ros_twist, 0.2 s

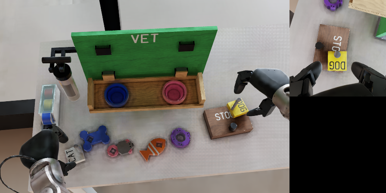R 349 -226 79, -10 37 -92, 96 26 0, 52, tips -14 51 130, -16 112 127, -47 42 59. L 269 223 56, 11 -35 -93, 96 29 1, 52, tips 10 53 126, 11 114 134, 45 42 55. Camera 51 56 776, 43 -4 -90, -10 -100 0

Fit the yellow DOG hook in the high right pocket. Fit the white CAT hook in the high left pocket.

right_twist: {linear: {x: 0.001, y: 0.002, z: 0.000}, angular: {x: 0.00, y: 0.00, z: 0.00}}
right_gripper: {position: 0.058}
right_thumb: {thumb_x: 0.000, thumb_y: 0.000, thumb_z: 0.000}
right_index: {index_x: 0.000, index_y: 0.000, index_z: 0.000}
right_middle: {middle_x: 0.000, middle_y: 0.000, middle_z: 0.000}
left_twist: {linear: {x: 0.004, y: 0.001, z: -0.001}, angular: {x: 0.00, y: 0.00, z: 0.00}}
left_gripper: {position: 0.058}
left_thumb: {thumb_x: 0.000, thumb_y: 0.000, thumb_z: 0.000}
left_index: {index_x: 0.000, index_y: 0.000, index_z: 0.000}
left_middle: {middle_x: 0.000, middle_y: 0.000, middle_z: 0.000}
